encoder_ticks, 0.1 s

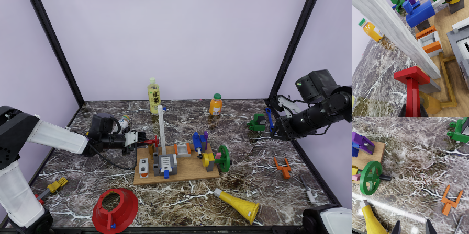R joints 14 62 68 -68 -6 -1, 237 -330 222, 42 21 -88, 27 -96 -10, 26. L joints -25 100 41 27 38 57, 333 127 85, 34 -84 -42, -85 -8 -52, 14. Camera -171 -6 653, 76 1 -65, 0 -100 -1
2211,2758,2823,1271,1981,2031,26,1759,3183,2510,2355,2476,2699,14

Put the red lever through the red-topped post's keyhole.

2211,2758,2823,1271,1981,2031,26,1748,3176,2489,2389,2431,2713,28
